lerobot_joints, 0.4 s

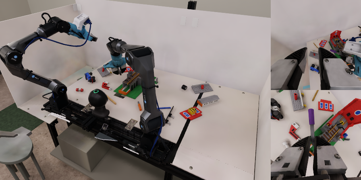R joints 57 107 -88 -19 52 18, 301 79 266, 43 22 -88, 72 -67 18, 12. L joints -16 50 -58 11 44 3, 293 251 456, 86 -7 -50, -21 -95 -22, 33. Camera -543 -509 840, 71 40 -57, 49 -87 0
{"right_j1.pos": 56.8, "right_j2.pos": 107.4, "right_j3.pos": -88.3, "right_j4.pos": -18.9, "right_j5.pos": 52.3, "right_j6.pos": 18.2, "right_grip.pos": 12, "left_j1.pos": -15.6, "left_j2.pos": 49.6, "left_j3.pos": -58.3, "left_j4.pos": 11.3, "left_j5.pos": 44.3, "left_j6.pos": 2.7, "left_grip.pos": 36}

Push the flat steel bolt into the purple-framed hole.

{"right_j1.pos": 48.9, "right_j2.pos": 100.2, "right_j3.pos": -82.5, "right_j4.pos": -20.8, "right_j5.pos": 46.8, "right_j6.pos": 3.4, "right_grip.pos": 0, "left_j1.pos": -20.7, "left_j2.pos": 55.5, "left_j3.pos": -52.4, "left_j4.pos": 22.1, "left_j5.pos": 27.7, "left_j6.pos": 2.1, "left_grip.pos": 35}
